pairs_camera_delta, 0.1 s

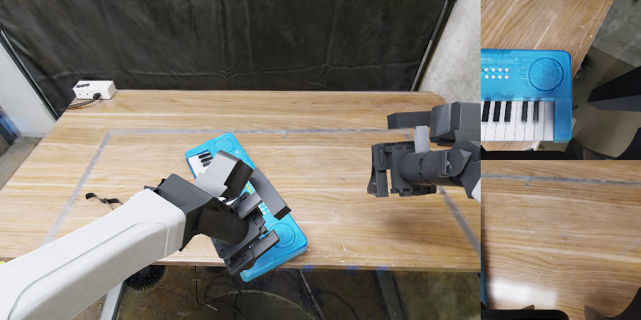R 308 63 584, -8 5 100, 99 -6 9, 61. L 0 184 541, 49 43 76, 44 62 -64, 59. Camera 621, -1 -69 -72

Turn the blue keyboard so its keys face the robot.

R: position x=+28 y=+19 z=-32 rotation rx=-2.0 ry=+4.4 rz=+3.8 grip=-1 | L: position x=-2 y=-4 z=+2 rotation rx=+0.5 ry=-1.1 rz=+0.7 grip=-1
